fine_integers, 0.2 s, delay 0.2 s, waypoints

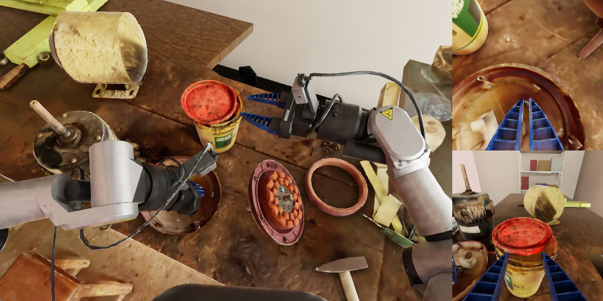R 536 -53 176, 31 94 -13, 95 -31 1, 48. L 369 64 43, 32 -38 -87, -78 -63 -1, 8. Camera 128 -15 659, 51 2 -86, 5 -100 0
53602,-5327,17591,-15445,-11283,-13671,4825,36890,6363,4330,25647,-12229,6917,798

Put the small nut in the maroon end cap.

53872,-4903,17470,-15310,-11132,-13695,4978,36804,6698,2737,25887,-12188,6522,0
